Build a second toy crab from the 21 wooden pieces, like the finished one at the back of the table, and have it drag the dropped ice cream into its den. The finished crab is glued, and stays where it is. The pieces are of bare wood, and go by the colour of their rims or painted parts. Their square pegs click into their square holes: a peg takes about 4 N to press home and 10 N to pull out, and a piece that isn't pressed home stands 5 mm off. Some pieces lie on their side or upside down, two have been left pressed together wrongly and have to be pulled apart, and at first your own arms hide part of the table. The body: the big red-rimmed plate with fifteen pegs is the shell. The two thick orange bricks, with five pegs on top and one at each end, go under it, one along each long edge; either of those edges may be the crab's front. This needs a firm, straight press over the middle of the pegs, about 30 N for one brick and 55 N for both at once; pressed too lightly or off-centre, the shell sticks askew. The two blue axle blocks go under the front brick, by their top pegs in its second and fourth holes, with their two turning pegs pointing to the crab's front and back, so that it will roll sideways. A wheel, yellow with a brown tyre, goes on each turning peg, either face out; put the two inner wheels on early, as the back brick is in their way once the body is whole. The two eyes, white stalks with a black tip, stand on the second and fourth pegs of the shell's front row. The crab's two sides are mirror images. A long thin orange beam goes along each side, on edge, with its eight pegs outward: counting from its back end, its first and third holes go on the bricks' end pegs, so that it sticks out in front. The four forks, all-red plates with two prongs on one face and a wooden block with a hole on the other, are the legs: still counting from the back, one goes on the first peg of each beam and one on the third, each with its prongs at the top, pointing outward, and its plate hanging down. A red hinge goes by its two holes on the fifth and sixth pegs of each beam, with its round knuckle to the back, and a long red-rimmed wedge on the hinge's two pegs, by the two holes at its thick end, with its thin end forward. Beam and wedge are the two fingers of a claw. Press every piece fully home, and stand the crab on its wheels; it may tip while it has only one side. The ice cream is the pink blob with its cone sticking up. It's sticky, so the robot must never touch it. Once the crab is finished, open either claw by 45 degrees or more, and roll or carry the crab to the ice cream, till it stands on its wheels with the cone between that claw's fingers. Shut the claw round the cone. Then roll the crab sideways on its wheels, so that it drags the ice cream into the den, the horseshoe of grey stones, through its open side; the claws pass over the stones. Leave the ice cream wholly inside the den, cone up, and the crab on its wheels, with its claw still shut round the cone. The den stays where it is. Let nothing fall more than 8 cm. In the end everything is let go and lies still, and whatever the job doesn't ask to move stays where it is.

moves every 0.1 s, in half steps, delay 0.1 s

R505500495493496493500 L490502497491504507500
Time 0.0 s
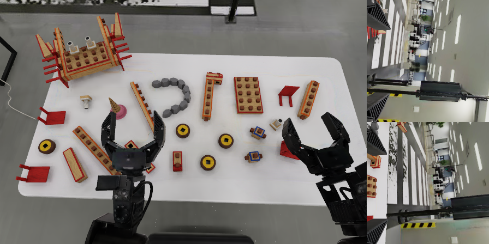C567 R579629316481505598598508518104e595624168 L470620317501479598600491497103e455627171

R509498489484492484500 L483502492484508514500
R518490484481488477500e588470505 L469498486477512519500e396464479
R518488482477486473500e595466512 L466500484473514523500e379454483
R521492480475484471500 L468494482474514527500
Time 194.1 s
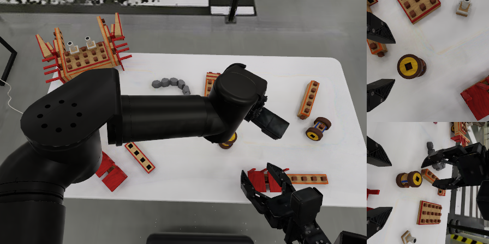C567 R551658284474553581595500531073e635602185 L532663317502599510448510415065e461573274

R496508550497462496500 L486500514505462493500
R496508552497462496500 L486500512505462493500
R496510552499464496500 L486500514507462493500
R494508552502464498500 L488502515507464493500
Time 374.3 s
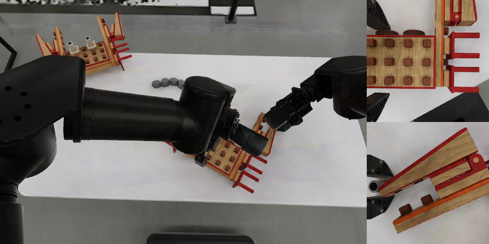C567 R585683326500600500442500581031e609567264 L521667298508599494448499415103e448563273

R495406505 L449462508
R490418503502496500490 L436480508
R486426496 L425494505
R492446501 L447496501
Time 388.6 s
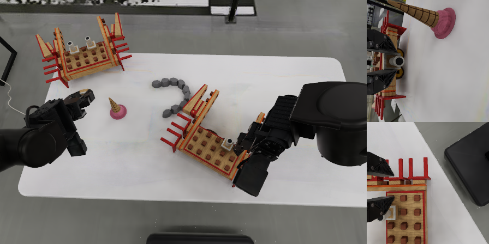C567 R546652288501600502414500551037e614545261 L415662349494564576401508485031e403559243

R535532464 L530442490489498489490
R542540455 L537426497492498487490
R531530466e528520485 L527444497495498489490
R516514484e515514492 L532446498493498489490
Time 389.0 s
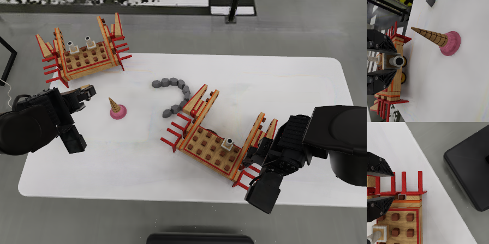C567 R552657281501600502414500550037e619547258 L421652347498570571403515483031e400552239

R502504496 L537444491488496486490
L547428496490498485490
L532446498495498491490
L541460493489496489490
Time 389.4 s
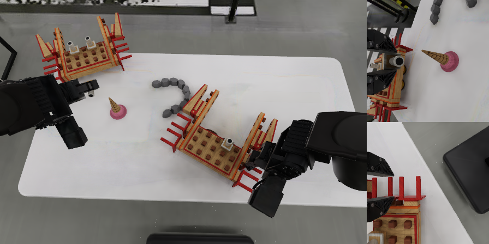C567 R554659280501600502414500551037e621548257 L428643344503576565405521479031e399548236

L557468481480494481490
L553462493486496484490
L554478491484494484490
L563498482478492481490
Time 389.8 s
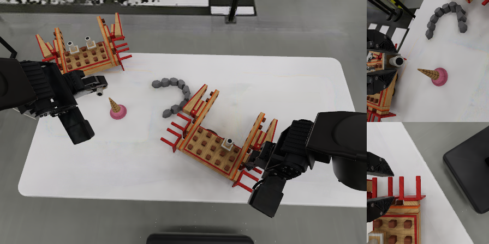C567 R554659280501600502414500551037e621548257 L438638340509583555409529471031e401544238

L550500488483496488490
L546508484481496488490
L559512479478492483490
L550510486481494488490
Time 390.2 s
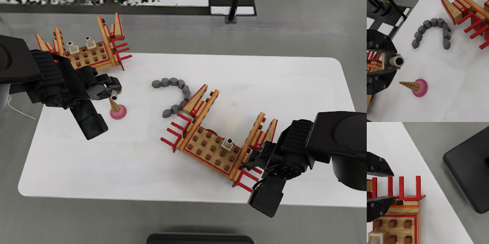C567 R554659280501600502414500551037e620548257 L450639336517589543414535462031e404543243

L550512484481494488490
L559514481478492485490
L550512484481494488490
L548512484481494490490
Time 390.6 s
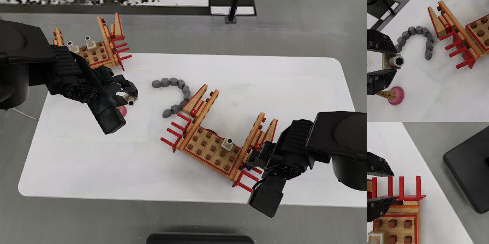C567 R554659280501600502414500551037e620548257 L462641331525592530420537453031e409543249

L559514479475492487490
L552512484479494489490
L548514486479494491490
L559516479473492489490
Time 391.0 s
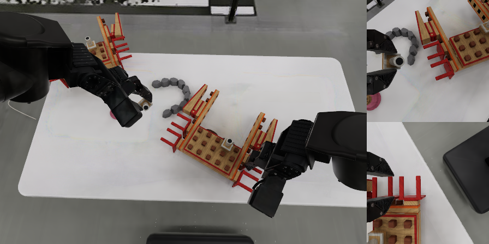C567 R554659280501600502414500551037e620548257 L472644327531594516426535443031e414544254

L553512482479494491490
L550512484479494491490
L559514481473492489490
L552514484479494491490
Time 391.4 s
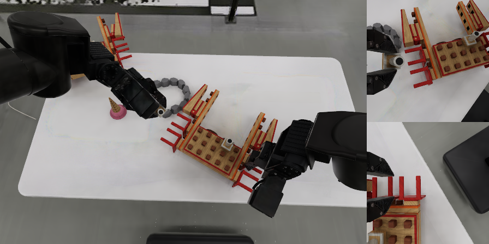C567 R554659280501600502414500551037e620548257 L484646323538592501431529433031e420547260

L550514484479492491490e533516524
L561514479475492489490
L547516482479494493490
L549516482477494491490
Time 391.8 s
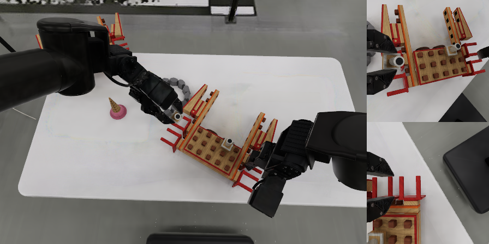C567 R554659280501600502414500551037e620548257 L495649318545589488437522426031e427552265

L561512481473492489490
L553514482479494491490
L546514484481492492490
L548512484479492491490
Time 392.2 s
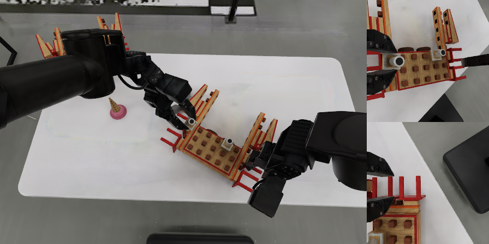C567 R554659280501600502414500551037e620548257 L506651314552582476442513420031e434559269

L546514484481494494490
L533508490487496494490
L525510495491496495490
L521512495493498495490
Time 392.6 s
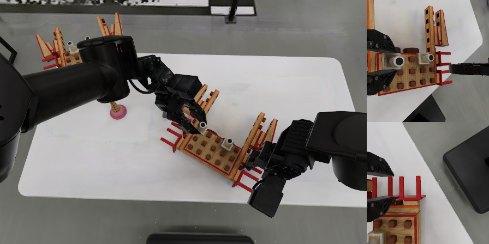C567 R554659280501600502414500551037e620548257 L514653311557576468446506416031e438564270

L519512494492498497490
L517508496494498497490
L514508498494498497490
L512508498
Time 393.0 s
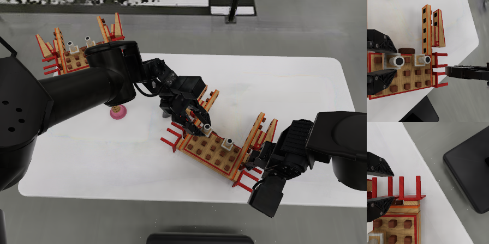C567 R554659280501600502414500551037e620548257 L517656310559573465447503415031e441568271

L512508498496498498490
L514506498494498497490
L508504497
L504500500
